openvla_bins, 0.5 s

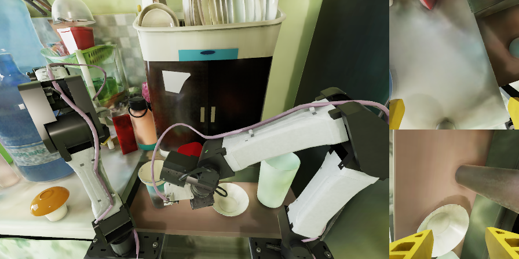R 10 192 552, -8 44 90, -19 -89 42, 46. L -362 32 637, 15 70 70, 91 18 -38, 94. Camera 633, -4 -86 -52

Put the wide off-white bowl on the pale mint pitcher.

167 174 136 142 181 161 127 128 128 128 128 128 128 255
